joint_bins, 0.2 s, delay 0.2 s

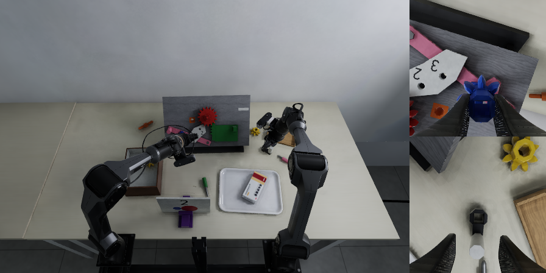R joints 4 124 -96 11 61 -58, 454 -296 84, 13 16 -98, 76 -65 0, 43. L joints -40 106 -71 38 34 98, 407 94 144, 61 -1 -79, -24 95 -20, 25. Camera -168 -41 1030, 56 3 -83, 4 -100 -1

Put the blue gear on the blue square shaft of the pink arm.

128 128 128 128 128 128 114 128 128 128 128 128 128 0
